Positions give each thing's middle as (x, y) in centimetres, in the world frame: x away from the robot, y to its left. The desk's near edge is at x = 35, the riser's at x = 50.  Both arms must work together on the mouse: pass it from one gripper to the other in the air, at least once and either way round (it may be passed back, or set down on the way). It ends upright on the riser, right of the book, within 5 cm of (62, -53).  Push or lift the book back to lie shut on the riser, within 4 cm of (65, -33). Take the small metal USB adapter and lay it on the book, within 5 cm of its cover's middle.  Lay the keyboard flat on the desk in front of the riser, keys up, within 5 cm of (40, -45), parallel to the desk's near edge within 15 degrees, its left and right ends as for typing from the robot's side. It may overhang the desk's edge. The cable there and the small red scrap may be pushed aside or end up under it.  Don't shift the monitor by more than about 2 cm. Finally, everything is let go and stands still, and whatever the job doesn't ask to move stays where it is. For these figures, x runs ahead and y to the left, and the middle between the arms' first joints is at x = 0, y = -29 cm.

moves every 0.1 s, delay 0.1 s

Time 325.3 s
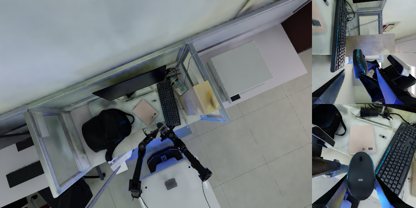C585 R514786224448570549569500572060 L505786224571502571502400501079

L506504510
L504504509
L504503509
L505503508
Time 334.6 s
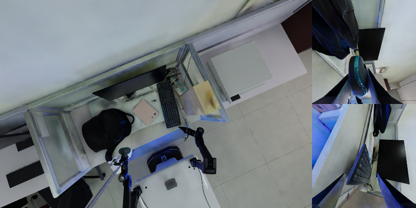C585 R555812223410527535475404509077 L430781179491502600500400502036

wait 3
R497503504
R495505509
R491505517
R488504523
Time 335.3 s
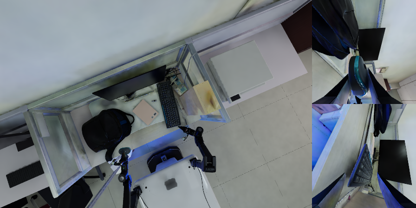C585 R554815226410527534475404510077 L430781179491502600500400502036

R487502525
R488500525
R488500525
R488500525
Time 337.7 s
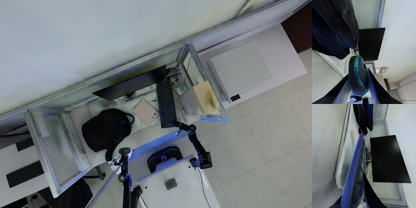C585 R535798236408513536493402518010 L430781179491502600500400502036

R487450481518495503491
R486446481519495503491
R486446481520496503491
R491453487521496503491
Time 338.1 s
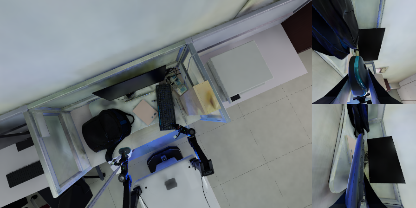C585 R530789231408512538494402518011 L430781179491502600500400502036

R495463494521495503490
R498469497520495502490
R498469496520495502490
R497469496520495502490
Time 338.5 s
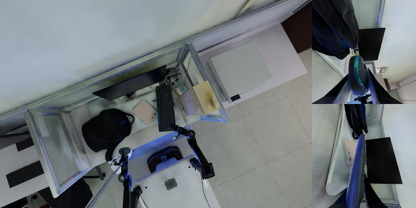C585 R530787230408512538495402517011 L430781179491502600500400502036

R497469496520495502490
R497471496519495502490
R498474498516496503490
R499481500512498502490
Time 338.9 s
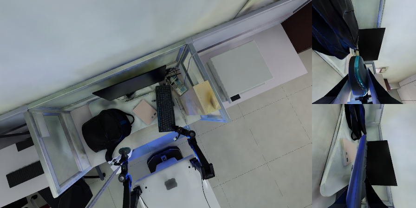C585 R529783229407507535495400506013 L430781179491502600500400502036

R500488501508500501490
R500494501504501501490
hold
hold
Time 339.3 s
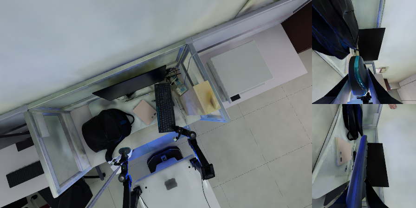C585 R529779229406503534496400498013 L430781179491502600500400502036

hold
R500502500
hold
hold
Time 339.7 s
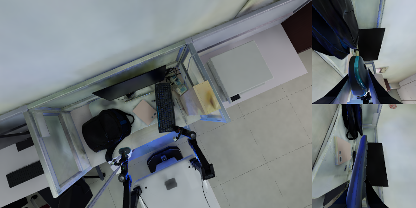C585 R529779229406503535496400498013 L430781179491502600500400502036

hold
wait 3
R497499491499502500490
R493497481499505500490
R490493471499507500490
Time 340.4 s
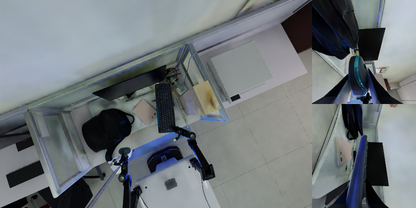C585 R528780226408504538496400500013 L430781179491502600500400502036

R489491467499508501490
R491493471499508501490
R491495473499509500490
R491496473498511500490
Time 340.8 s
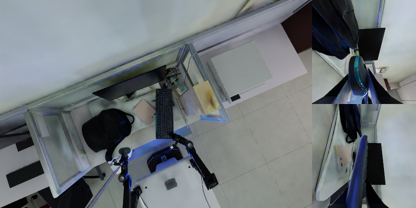C585 R523777212411503545497400500013 L430781179491502600500400502036

R495497484499508500490
R494498486499508500490
R491498482499510500490
R489498479499512500490
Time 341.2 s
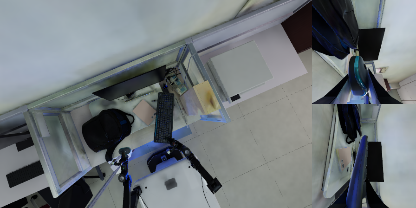C585 R519776203416503554497400501013 L430781179491502600500400502036

R488498480499511500490
R489500482499511499490
R489502484499512499490
R488502484498513499490
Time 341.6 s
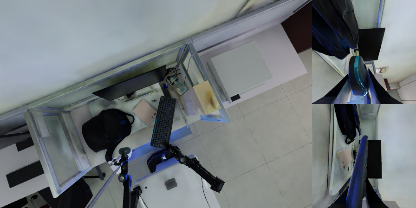C585 R513775194423503563496400501013 L430781179491502600500400502036

R487500485499514499490
R486499484499514500490
R487500484499515499490
R487502483498516498490
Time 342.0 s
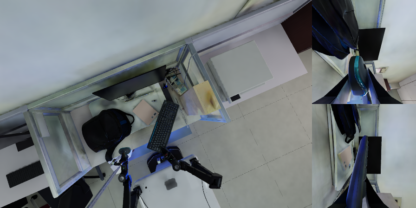C585 R506774186433503574498400502013 L430781179491502600500400502036

R487505483498517497490
R488507484498519496490
R489509484498520495490
R491514487498521493490
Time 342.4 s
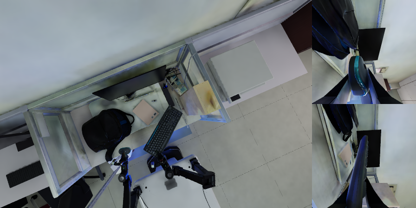C585 R499772178450502587504400504013 L430781179491502600500400502036

R493519490497521491490
R498519495498514489490
R502521499500510488490
R503523502500510489490
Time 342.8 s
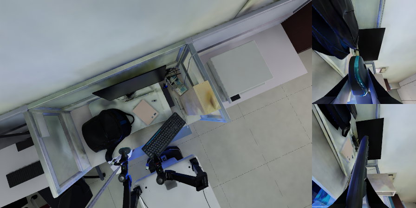C585 R494773175466505594507401508013 L430781179491502600500400502036

R503524502500510488490
R506522502501509488490
R509516503502507488490
R512514504503508488490
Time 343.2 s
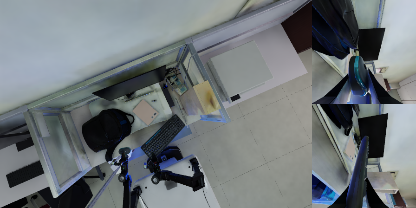C585 R492778174470508595507401511013 L430781179491502600500400502036

R512514504503509488490
R512516505503509487490
R514515505503509487490
R516511505504509487490
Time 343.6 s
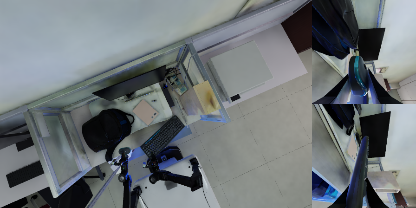C585 R490780174472510595508401513013 L430781179491502600500400502036

R517508505505508487490
R518505505506507487490
R517504505506507488490
R517504504506507487490
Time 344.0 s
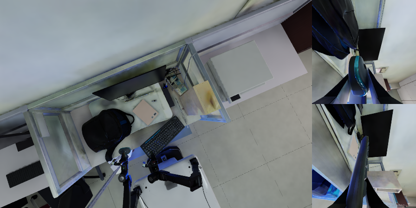C585 R490782175473512596509401514013 L430781179491502600500400502036

R518504504506507486490
R517503504506507488490
R514500504506506492490
R509499503504504495490
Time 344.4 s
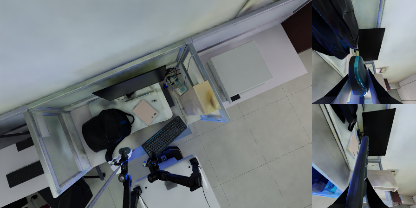C585 R493783175478510597501401511013 L430781179491502600500400502036

R505500501502502496490
R503501500501501497490
hold
hold
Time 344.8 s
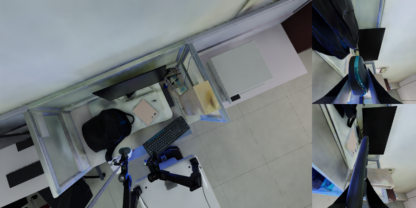C585 R494783176480509598497400509013 L430781179491502600500400502036

hold
hold
R497504504
R494509509499501500490
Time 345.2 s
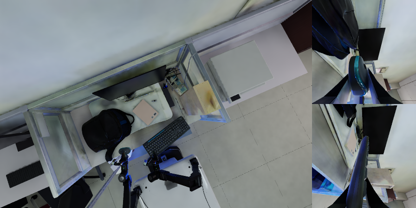C585 R494783176481508598499400508013 L430781179491502600500400502036

R491519515498502499490
R489526517497502497490
R488530516497502499490
R487531512496500500490
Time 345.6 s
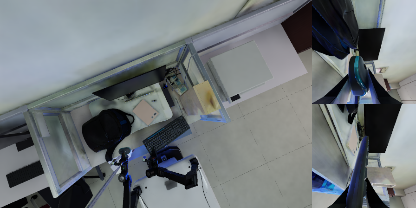C585 R491791182487509599497400509013 L430781179491502600500400502036

R488531509496500501490
R490531506496500502490
R492530502497499501490
R494529500497499500490
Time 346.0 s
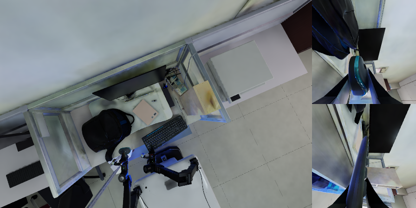C585 R488802185489512599498401511013 L430781179491502600500400502036

R494527499
R494527499497499502490
R494528499497500504490
R494528499496500505490
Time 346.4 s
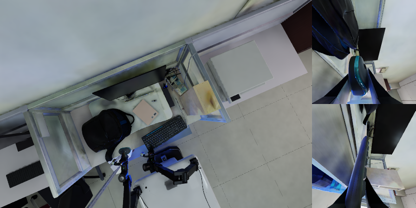C585 R487810184490512599494401512013 L430781179491502600500400502036

R494529498496500505490
R494531499495499506490
R496522499495499506490
R495520500495499506490
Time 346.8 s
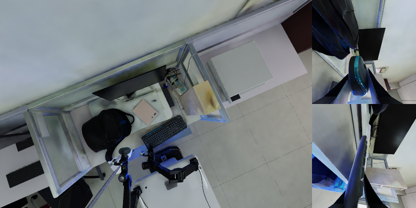C585 R486819183491512599494401512011 L430781179491502600500400502036

R494521500495499506490
R494524499494498505490
R495518499494498505490
R495516500494498505490
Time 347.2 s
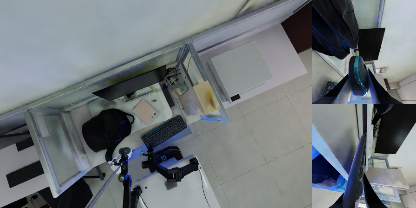C585 R485824183492512599494401512011 L430781179491502600500400502036

R495517499494498505490
R495518499494498506490
R495517499494498506490
R494517499494498506491
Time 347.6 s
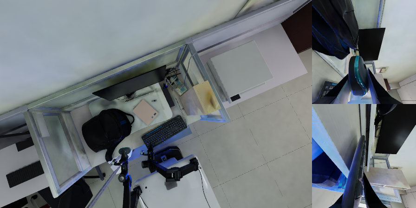C585 R485826183492512599494401512010 L430781179491502600500400502036

R494517499494498506491
R494515499494498506491
R495512499494498506491
R495511499493498505491
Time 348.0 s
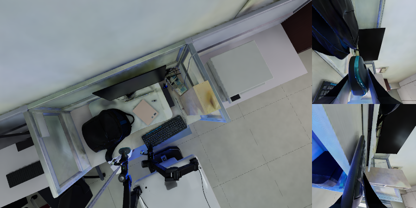C585 R484828183492512599495401511010 L430781179491502600500400502036

R495511499493498505491
R496511498493498505491
R496512498493497504491
R496511498494497503491
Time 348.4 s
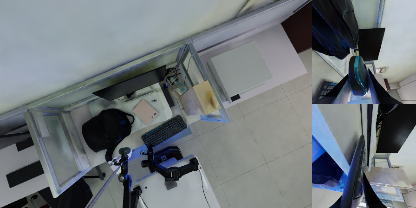C585 R484829183492513599497401512010 L430781179491502600500400502036

R496509498495498502491
R496507499495498502491
R496507499495498502491
R496507499496498502491
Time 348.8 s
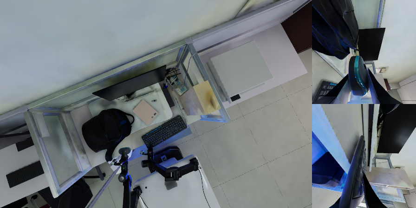C585 R484829183492513599497401513010 L430781179491502600500400502036

R496507499496498502491
R496506499496498502491
R496506499496498501491
R496506499496498501491
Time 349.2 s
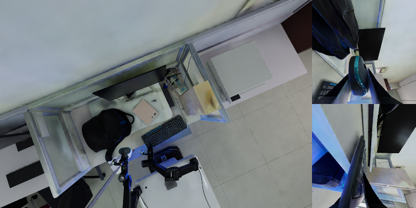C585 R484829183492513599498401513010 L430781179491502600500400502036

R497506499496498501491
R497505499497498501491
R497505498497498500491
R497504499497499500491
